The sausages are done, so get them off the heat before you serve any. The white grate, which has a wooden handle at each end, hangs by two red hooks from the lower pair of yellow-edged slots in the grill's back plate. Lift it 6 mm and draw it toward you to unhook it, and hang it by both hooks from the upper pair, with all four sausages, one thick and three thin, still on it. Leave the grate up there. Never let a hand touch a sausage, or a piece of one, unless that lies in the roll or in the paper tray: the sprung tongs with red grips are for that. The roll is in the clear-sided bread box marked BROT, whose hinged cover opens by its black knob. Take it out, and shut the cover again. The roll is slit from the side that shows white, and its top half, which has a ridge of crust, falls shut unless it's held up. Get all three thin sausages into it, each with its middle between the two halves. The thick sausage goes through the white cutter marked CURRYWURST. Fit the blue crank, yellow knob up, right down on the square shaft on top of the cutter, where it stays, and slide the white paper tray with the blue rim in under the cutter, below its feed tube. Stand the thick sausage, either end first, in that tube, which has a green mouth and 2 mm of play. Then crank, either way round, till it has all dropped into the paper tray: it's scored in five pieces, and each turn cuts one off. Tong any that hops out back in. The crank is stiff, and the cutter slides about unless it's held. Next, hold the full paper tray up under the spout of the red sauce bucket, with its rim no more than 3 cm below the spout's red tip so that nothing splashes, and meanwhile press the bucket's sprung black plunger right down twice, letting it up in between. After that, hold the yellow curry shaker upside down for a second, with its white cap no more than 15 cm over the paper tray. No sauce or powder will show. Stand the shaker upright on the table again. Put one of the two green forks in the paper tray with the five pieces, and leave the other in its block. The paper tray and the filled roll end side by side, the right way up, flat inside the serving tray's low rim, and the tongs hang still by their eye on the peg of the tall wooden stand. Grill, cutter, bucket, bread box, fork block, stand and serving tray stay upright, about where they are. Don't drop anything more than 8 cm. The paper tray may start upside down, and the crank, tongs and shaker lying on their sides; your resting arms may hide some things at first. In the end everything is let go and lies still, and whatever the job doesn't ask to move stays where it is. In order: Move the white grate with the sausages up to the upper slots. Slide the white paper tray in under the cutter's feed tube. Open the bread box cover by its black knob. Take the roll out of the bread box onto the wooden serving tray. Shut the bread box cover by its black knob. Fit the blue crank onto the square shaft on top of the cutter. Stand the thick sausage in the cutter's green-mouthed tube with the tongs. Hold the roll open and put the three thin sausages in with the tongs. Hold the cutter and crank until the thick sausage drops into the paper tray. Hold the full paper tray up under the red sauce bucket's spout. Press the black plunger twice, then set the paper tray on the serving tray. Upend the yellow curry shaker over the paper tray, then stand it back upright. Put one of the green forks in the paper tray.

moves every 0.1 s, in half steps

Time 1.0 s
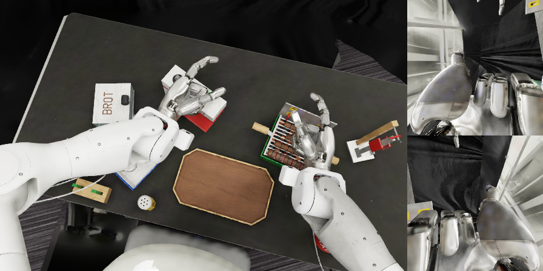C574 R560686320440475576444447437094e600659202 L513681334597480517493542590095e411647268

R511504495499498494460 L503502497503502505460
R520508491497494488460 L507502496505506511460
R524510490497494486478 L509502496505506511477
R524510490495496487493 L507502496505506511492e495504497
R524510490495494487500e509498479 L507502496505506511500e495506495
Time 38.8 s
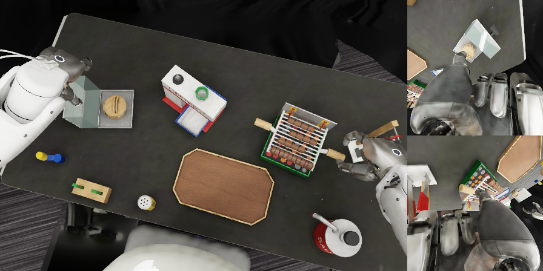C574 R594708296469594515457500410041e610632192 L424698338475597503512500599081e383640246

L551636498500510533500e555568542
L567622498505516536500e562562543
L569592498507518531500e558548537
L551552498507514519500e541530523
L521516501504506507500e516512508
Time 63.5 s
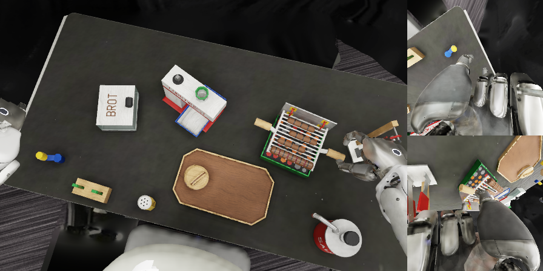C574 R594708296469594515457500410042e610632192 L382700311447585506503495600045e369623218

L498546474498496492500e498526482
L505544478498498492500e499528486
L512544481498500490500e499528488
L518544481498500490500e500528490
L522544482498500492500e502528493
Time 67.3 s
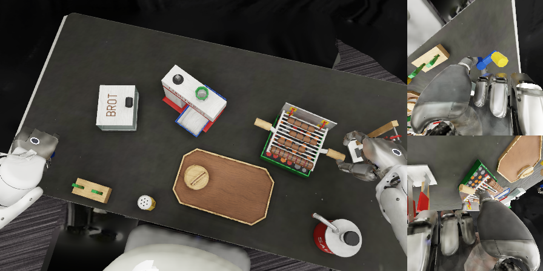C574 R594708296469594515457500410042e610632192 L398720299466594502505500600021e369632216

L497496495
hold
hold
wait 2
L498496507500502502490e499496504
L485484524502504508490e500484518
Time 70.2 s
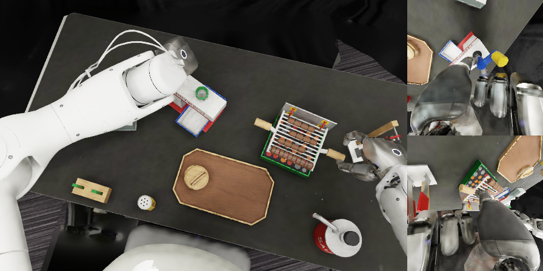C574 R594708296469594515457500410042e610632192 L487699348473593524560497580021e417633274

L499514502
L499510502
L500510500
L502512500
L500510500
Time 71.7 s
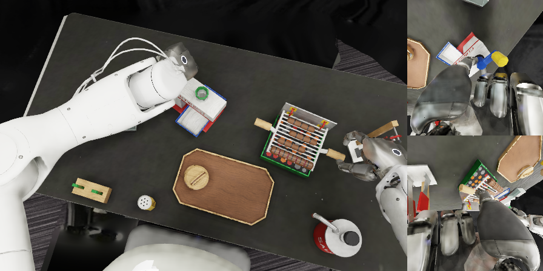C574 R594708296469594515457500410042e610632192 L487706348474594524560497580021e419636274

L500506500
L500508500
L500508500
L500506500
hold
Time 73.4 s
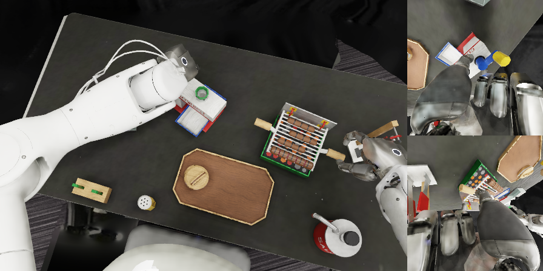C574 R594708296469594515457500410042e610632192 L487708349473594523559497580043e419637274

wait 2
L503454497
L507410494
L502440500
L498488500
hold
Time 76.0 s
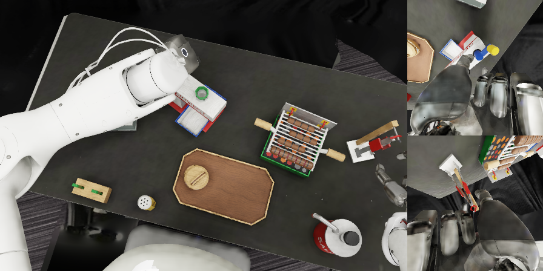C574 R620702290481574564409511460042e612635174 L488696348473594523559497580043e417633274

R523540562505536521500e491522582
R511548553503534522500e487530575
R500538533501522514500e489524550
R497516513501508504500e494510520
hold
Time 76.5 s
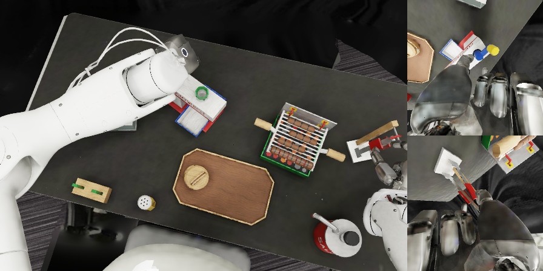C574 R622710300486571569402500480042e610640188 L488696348473594523559497580043e417633274

hold
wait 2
R501510504500500500505
R500522510500498500505
R498516509
R496514509
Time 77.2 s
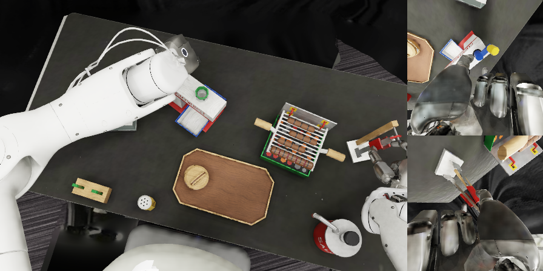C574 R622713301486571569402500479045e609642191 L488696348473594523559497580043e417633274

R495516514
R494516516
R495514514
R497508505500500500473
R498502500500500500473
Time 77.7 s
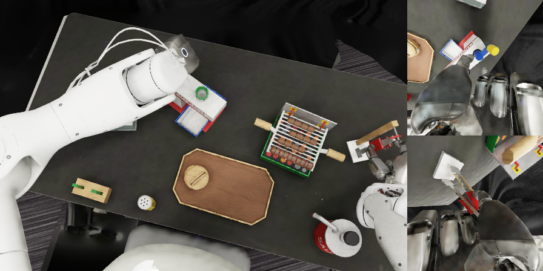C574 R621716304485571569402500479031e608644194 L488696348473594523559497580043e417633274

R500500500500500500492
hold
hold
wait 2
R500496500
R500492500
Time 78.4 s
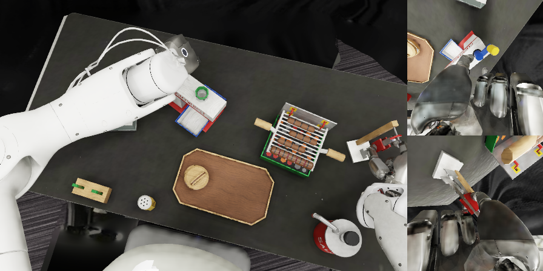C574 R621716304485570569402500479020e608643194 L488696348473594523559497580043e417633274

R501494496e502486501
R502496491e502486500
R502492491
R504494489
R504494491
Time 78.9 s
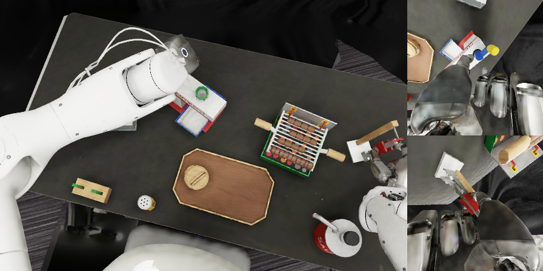C574 R621714302485571569402500479020e609641192 L488696348473594523559497580043e417633274

R502494493
R502496493
R502496493
R502496493
R502496491
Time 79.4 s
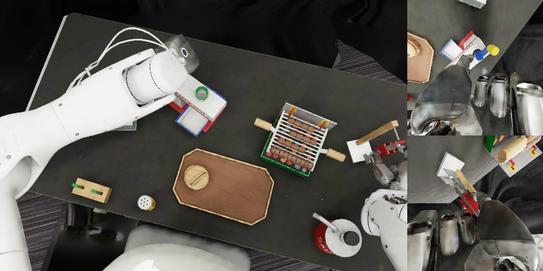C574 R622713300485571569402500479020e610640190 L488696348473594523559497580043e417633274

R502496491
R502496493
R502496493
R502496491
R502496491e501488498
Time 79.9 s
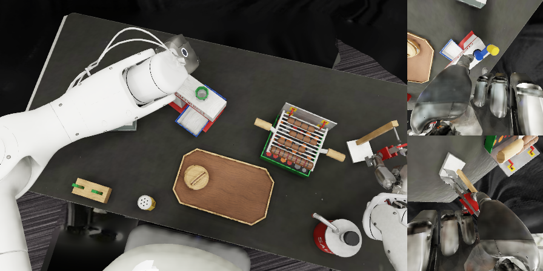C574 R622712298485570569402500479020e610640188 L488696348473594523559497580043e417633274

R502496491e501486498
R501494496
R501498498
hold
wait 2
R493498498500498502500e502502491
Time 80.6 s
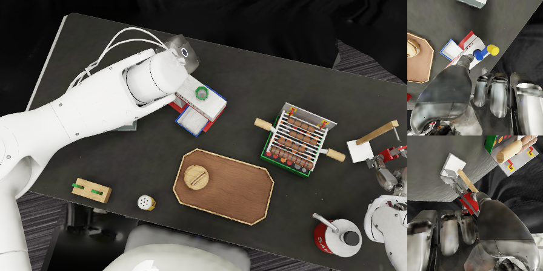C574 R622712296485570569402500479020e611638186 L488696348473594523559497580043e417633274

R473490490502492508500e506508472
R457478482501486512500e506514449
R455460474502482510500e506516431
R461440464505482503500e504512421
R474428459505482495500e499504418
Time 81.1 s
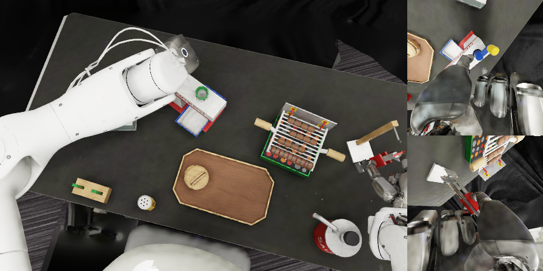C574 R612702291471567568406494466020e612641173 L488696348473594523559497580043e417633274

R486428460504484489500e496498425
R495440464504490489500e494494442
R501462477502494491500e495494464
R502486491e499498486
hold
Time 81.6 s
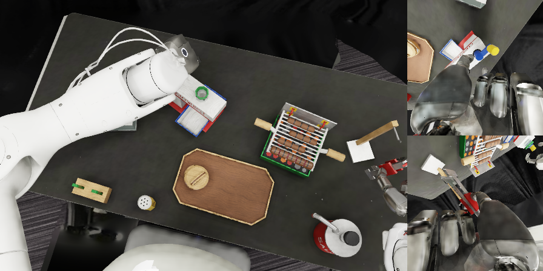C574 R610689284470567567410503457020e611640160 L488696348473594523559497580043e417633274

hold
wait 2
R495500503500498500500e500502502
R477498514500490498500e500504510
R454496523497478495500e503510520
R436494532497470495500e501516529
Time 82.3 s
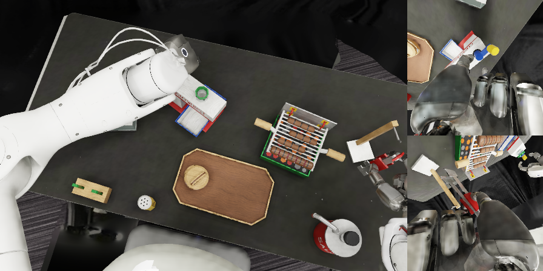C574 R603688288464569563415504447020e611642163 L488696348473594523559497580043e417633274

R420496536499466496500e500522535
R411498534499462496500e499530537
R408500528497460497500e494538536
R410502520496462499500e490546535
R418506511496466501500e487550530
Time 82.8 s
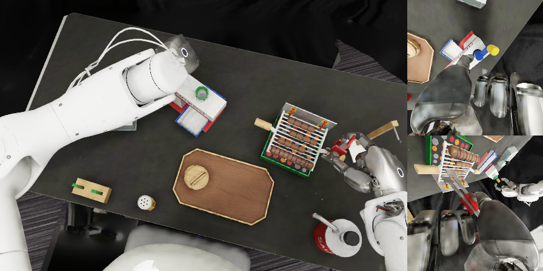C574 R581687295449572547437505422020e610650172 L488696348473594523559497580043e417633274

R430508507497470503500e483550525
R444508499497474505500e482548519
R457510494497478505500e482546510
R471510492497484505500e483540506
R482508494497490505500e486530503
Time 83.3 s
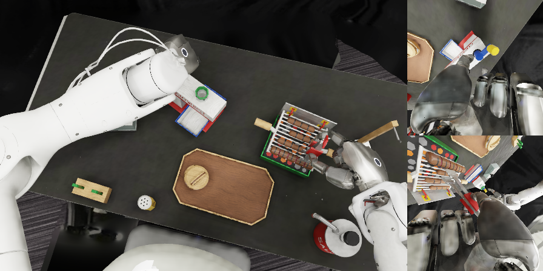C574 R567689294437571531457501410020e605663176 L488696348473594523559497580043e417633274

R491506496497496503500e492516502
R495502497e498506500
hold
hold
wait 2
L486486503500498492500e480500493
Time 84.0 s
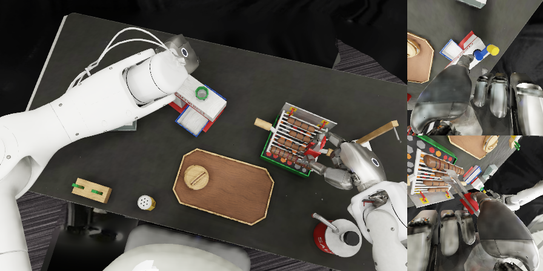C574 R567690294436571530458500409020e604665176 L487696348475594523559496581043e416632274

L455450511498496474500e436496474
L426418518499496463500e410492460
L434428516504498472500e429492461
L469470507502498489500e472496484
L494496501
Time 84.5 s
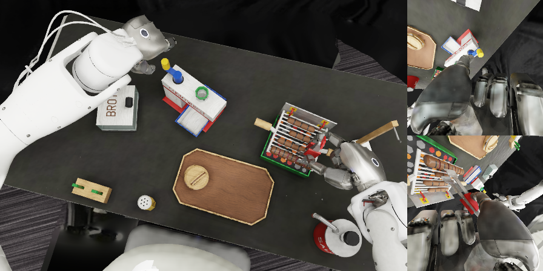C574 R567690294436571530458500409020e604665176 L475682351494597523555484582043e402631267

hold
hold
hold
R498512499503502503510
R495524497503504505510
R497522497503504503505
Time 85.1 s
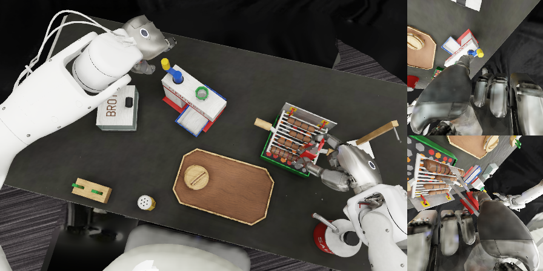C574 R566693293435569532456500410028e604666175 L475682351494597523555484582043e402631267

R500518498
R500520500
R500520500
R500516500
R500508500500500500471
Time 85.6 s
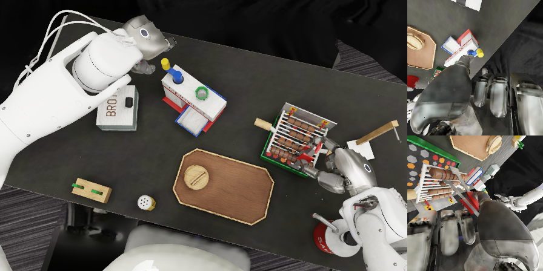C574 R566697293435568532456500410023e603667174 L475682351494597523555484582043e402631267

R500502500500500500471
R500500500500500500486
R500500500500500500486
R500500500500500500486
R500468502
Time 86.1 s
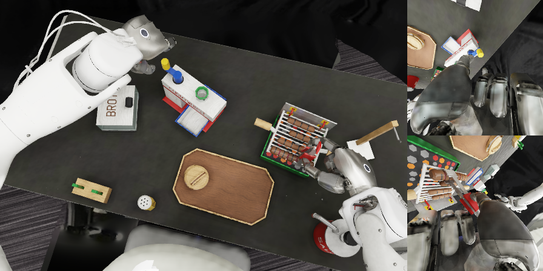C574 R566696293435568532456500410018e603667175 L475682351494597523555484582043e402631267

R500436502
R474424510507492494490
R445426519509484487490
R438426523511482485490
R438426523511482485490
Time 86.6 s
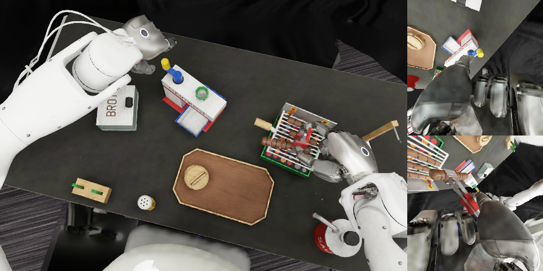C574 R555677297438572530467509406018e603665183 L475682351494597523555484582043e402631267

R437426521511482485490
R437424521513480485490
R438424523511480485490
R438424523511482487490
R464456513506490492490
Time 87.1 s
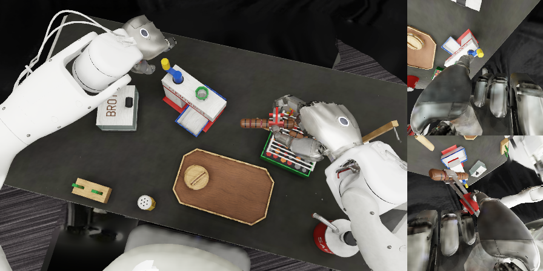C574 R539658303443577527485522404018e600663199 L475682351494597523555484582043e402631267

R492490502
hold
hold
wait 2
R495502503502498500490e499500502
R478504509505496495490e495496514
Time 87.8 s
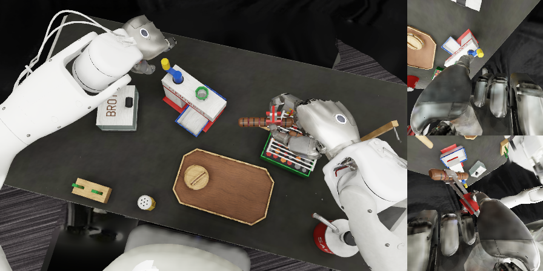C574 R537658303444578527487523404018e599662202 L475682351494597523555484582043e402631267

R457506519507492488490e491490529
R438508523512486483490e484482543
R420512525517480475490e480476552
R408516526519478469490e474466562
R401520524522474464490e470458565
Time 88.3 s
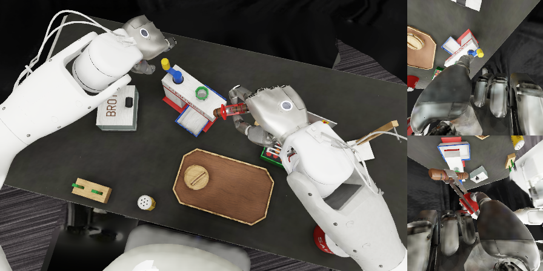C574 R517662310459586530510537408018e594655214 L475682351494597523555484582043e402631267

R398524520527470457490e464448566
R403530515529468450490e460440563
R414536510530466445490e456434558
R431540510532464443490e455432552
R449540510531466441490e455430544
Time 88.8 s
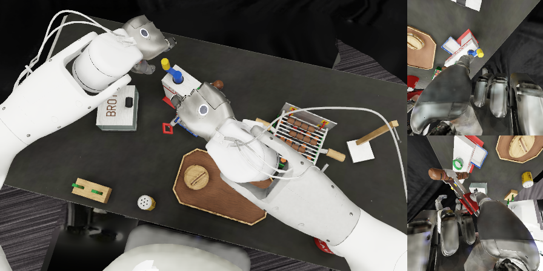C574 R495672314492588548558543431018e583638230 L475682351494597523555484582043e402631267

R468540512529468442490e453430536
R485536514526470444490e455434527
R497528515523476449490e460444520
R506520515518480457490e466454514
R509514512513484468490e475466508
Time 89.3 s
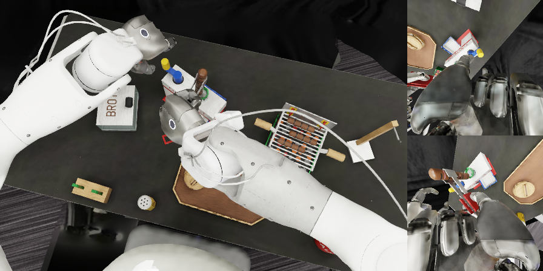C574 R493681318517573566587520456018e573623236 L475682351494597523555484582043e402631267

R506506509508492482490e486480503
R503500503502498493490e494494501
hold
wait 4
R500504500
R502508500500500498490
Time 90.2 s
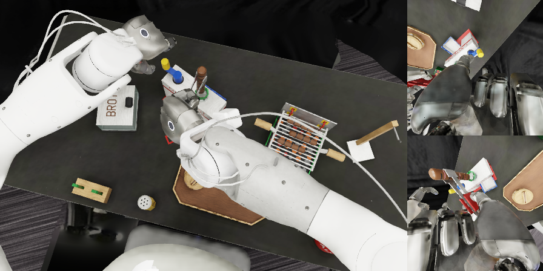C574 R494681318520570568590515458018e571621237 L475682351494597523555484582043e402631267

R502510500e484472502
R500510500499500496490e480464503
R500504502
R500508500
R500510500e488484501
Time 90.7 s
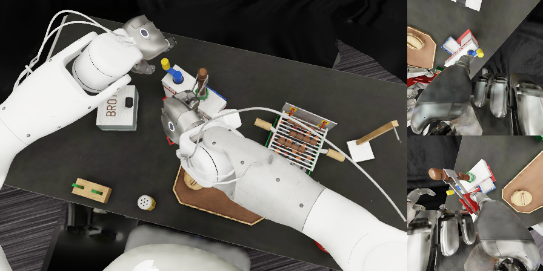C574 R495684318522570568590513458018e568617237 L475682351494597523555484582043e402631267

R498510500e484480502
R498506500
R500508498
R500508500
R498510500
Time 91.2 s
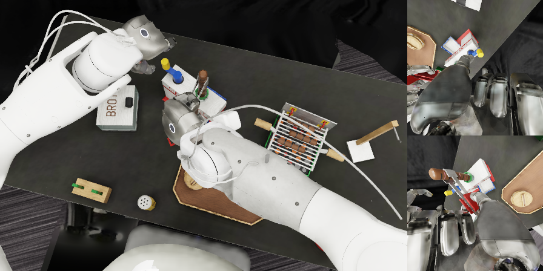C574 R495686318522570568590513458018e566615237 L475682351494597523555484582043e402631267

R498510500e488490503
R498510500e488488501
R498506500
R500508498
R500510500
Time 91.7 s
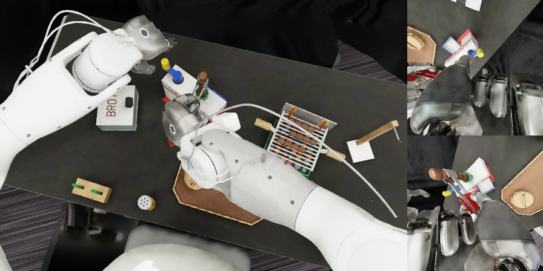C574 R495689319522570568590513458018e565615238 L475682351494597523555484582043e402631267

R500510500
R498508500
R498510500
R500510498
R500506498
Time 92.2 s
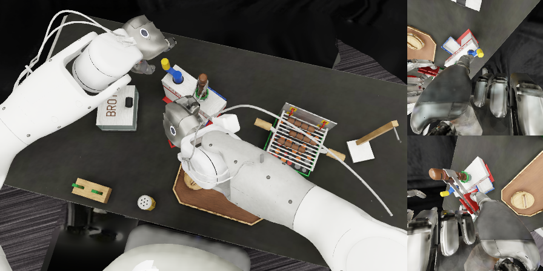C574 R495691318522570568590513458018e564616238 L475682351494597523555484582043e402631267

R498506500
R498508500
R500510500
R500510500
R498510500e492496502
